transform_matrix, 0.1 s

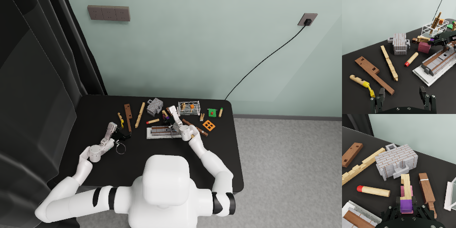R 609 6 75, 72 47 -51, 54 -84 -1, 22. L 452 274 140, 78 -46 -42, -50 -86 0, 71. Camera -137 -11 1309, 53 0 -85, 3 -100 3
right matrix: 0.432 0.537 0.725 0.609 0.265 -0.844 0.467 0.006 0.862 -0.010 -0.507 0.075; gripper: 0.022
left matrix: 0.366 -0.503 0.783 0.452 -0.208 -0.865 -0.458 0.274 0.907 0.005 -0.421 0.140; gripper: 0.071

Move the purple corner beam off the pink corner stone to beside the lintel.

right matrix: 0.422 0.545 0.725 0.593 0.275 -0.839 0.470 0.022 0.864 0.001 -0.504 0.096; gripper: 0.000
left matrix: 0.366 -0.503 0.783 0.452 -0.208 -0.864 -0.458 0.273 0.907 0.005 -0.421 0.140
